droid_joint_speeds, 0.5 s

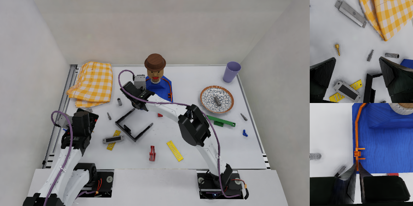R joints 52 132 113 -33 36 37, 415 86 93, 76 3 -65, 4 -100 -1, 4. L joints -1 45 24 -20 -26 -62, 255 346 103, 68 43 -59, 73 -45 52, 96. Camera -139 -17 935, 53 2 -85, 1 -100 -2

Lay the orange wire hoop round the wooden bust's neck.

[0.00, -0.01, -0.01, 0.01, 0.00, 0.00, 0.67, 0.00, 0.00, 0.00, 0.00, 0.00, 0.00, 0.00]
